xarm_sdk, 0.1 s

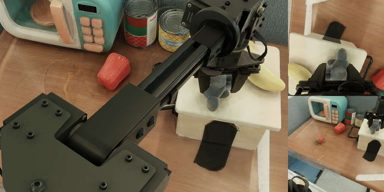R 343 -105 131, 3 0 -100, -32 95 -1, 37. Camera 16 -90 579, 52 15 -84, 28 -96 0
arm.set_servo_cartesian([342.9, -104.9, 131.0, -179.7, 1.4, -161.3])
arm.set_gripper_position(560)

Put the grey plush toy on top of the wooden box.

arm.set_servo_cartesian([342.3, -105.3, 124.6, -179.9, 1.0, -161.2])
arm.set_gripper_position(338)
